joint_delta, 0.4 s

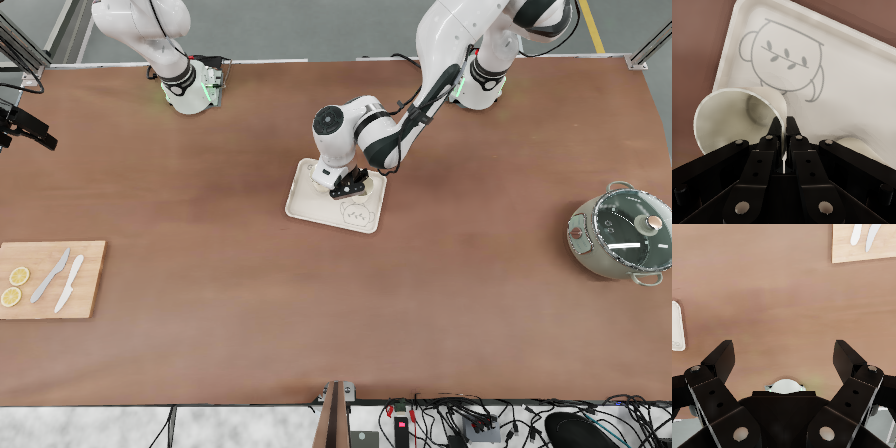R joints 0 -7 -5 -95 1 86 0, 503 -565 488, -3 2 -100, -9 -100 -2, 88. L joints -36 34 -18 -101 19 124 -72, 412 56 89, -1 16 -99, 16 -97 -16, 6. Camera 862 20 1039, -33 -1 -94, 0 100 -1

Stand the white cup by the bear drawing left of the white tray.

L512467492490480475517494
